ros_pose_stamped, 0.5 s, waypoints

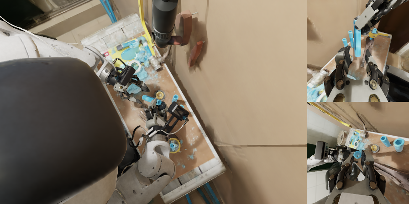R 292 57 175, 39 80 -45, 44 -59 -68, 21. L 262 106 128, 53 -83 -17, -84 -54 0, 41. Camera 213 -76 1070, 8 15 -99, 90 -45 0
right_pose: {position: {x: 0.2918, y: 0.0567, z: 0.1750}, orientation: {x: -0.843, y: -0.110, z: -0.290, w: 0.439}}
right_gripper: {position: 0.0212}
left_pose: {position: {x: 0.2617, y: 0.1057, z: 0.1282}, orientation: {x: 0.672, y: -0.367, z: 0.564, w: 0.310}}
left_gripper: {position: 0.0409}

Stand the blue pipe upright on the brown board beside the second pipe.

right_pose: {position: {x: 0.3227, y: 0.0068, z: 0.1677}, orientation: {x: -0.866, y: -0.183, z: -0.343, w: 0.316}}
right_gripper: {position: 0.0058}
left_pose: {position: {x: 0.2306, y: 0.1775, z: 0.1442}, orientation: {x: 0.672, y: -0.368, z: 0.564, w: 0.309}}
left_gripper: {position: 0.0701}
